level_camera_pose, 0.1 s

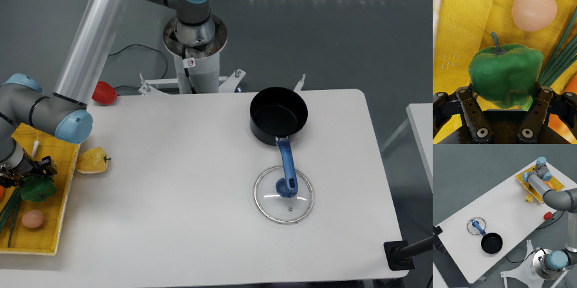R -486 946 355, 0 100 0, -95 0 -32, 69. Camera 1009, 0 89 45, 100 0 0
R379736339500600500405500468069

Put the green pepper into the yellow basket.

R379741339500600500405500468029
